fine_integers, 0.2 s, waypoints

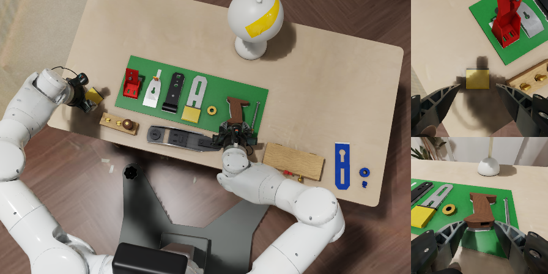R 513 -116 34, 76 10 -65, 13 -99 0, 55. L 497 407 45, 22 -15 -96, -57 -82 0, 69. Camera 163 -93 1413, 20 5 -98, 20 -98 -1
51284,-11588,3416,-27943,-1870,-12927,5546,49677,40687,4539,29024,-9044,3956,6904

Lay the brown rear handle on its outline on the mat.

51180,-11586,2714,-27925,-1921,-12947,4309,49695,40670,4560,29021,-9016,3971,6988
